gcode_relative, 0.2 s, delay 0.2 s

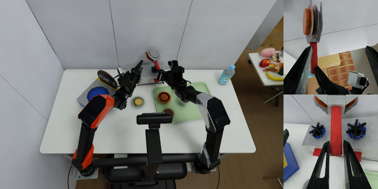R 467 -86 200, 85 44 -31, 31 -87 -38, 16. L 464 18 250, 87 -46 17, -19 -1 98, 75. Camera -169 40 955, 53 -2 -85, -1 -100 1

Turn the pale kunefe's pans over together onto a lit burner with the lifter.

T1 G91 G1 X-0.2 Y9.3 Z7.1 A7.7 B1.8 C0.1 S0.0
T2 G91 G1 X3.5 Y-2.1 Z2.3 A-0.1 B-0.3 C0.1 S66.5
